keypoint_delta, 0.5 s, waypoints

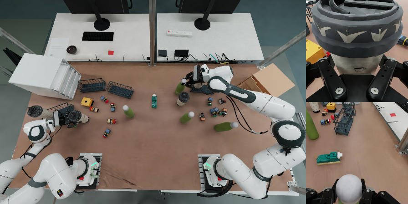R 257 933 475, -73 68 11, 16 0 99, 42. L -618 1063 201, 88 37 30, 33 -1 -94, 78. Camera 1168, 1 95 30, 100 -1 0

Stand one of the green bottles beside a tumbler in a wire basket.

R502387498505499542493499461 L504412502486500540511499465
